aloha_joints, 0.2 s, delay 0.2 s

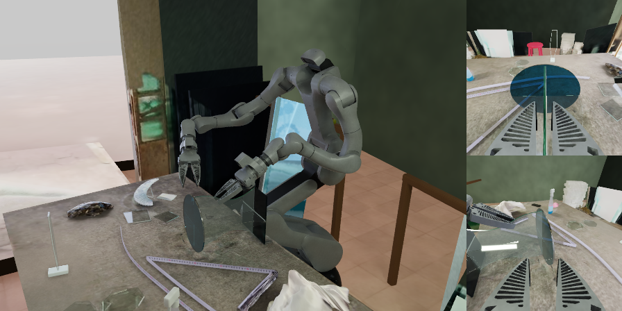R joints -34 -25 -33 -71 9 -17 63, 615 40 211, 20 83 -52, 98 -22 2, 55. L joints 89 9 5 -140 -26 59 31, 538 225 208, 84 10 -53, 11 -99 0, 29. Camera 1006 1690 959, -32 -88 -34, -94 34 0
[1.560, 0.157, 0.095, -2.444, -0.448, 1.024, 0.543, 0.24, -0.595, -0.438, -0.574, -1.240, 0.161, -0.302, 1.100, 0.46]

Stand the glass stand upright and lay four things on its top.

[1.558, 0.165, 0.103, -2.407, -0.444, 0.986, 0.535, 0.24, -0.595, -0.438, -0.574, -1.240, 0.161, -0.302, 1.100, 0.46]
